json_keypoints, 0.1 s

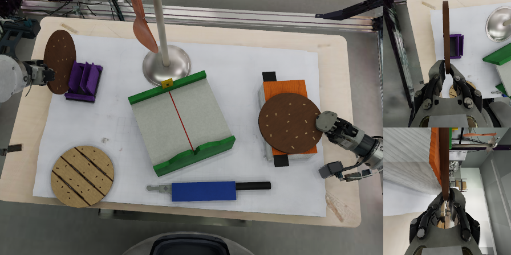R 508 -274 78, 48 88 0, 0 0 100, 9. L 545 422 170, 50 -5 -86, -7 -100 2, 10. Camera 192 37 906, 31 2 -95, 8 -100 0
{"right": {"points": [450.4, -379.5, 77.8, 508.0, -274.3, 63.0, 508.0, -274.2, 92.4]}, "left": {"points": [484.7, 427.6, 273.1, 544.2, 407.0, 169.9, 546.2, 436.5, 169.3]}}

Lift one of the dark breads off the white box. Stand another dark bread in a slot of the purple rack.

{"right": {"points": [450.4, -379.5, 77.9, 508.0, -274.2, 67.7, 508.0, -274.2, 87.7]}, "left": {"points": [485.2, 427.4, 264.3, 544.8, 411.6, 160.8, 546.1, 431.5, 160.5]}}
